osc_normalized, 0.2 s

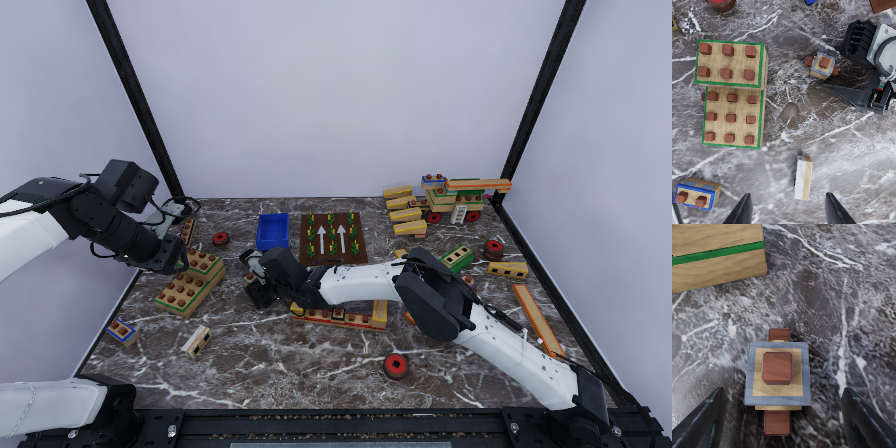R 336 220 23, 51 68 -52, 80 -60 1, 65. L 236 331 207, 39 -11 -91, -27 -96 0, 43. Camera -179 3 660, 76 1 -65, 0 -100 -1

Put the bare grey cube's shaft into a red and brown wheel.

[-0.004, 0.008, 0.012, 0.004, -0.006, -0.007, -0.38, 0.000, 0.000, 0.000, 0.000, 0.000, 0.000, 0.08]
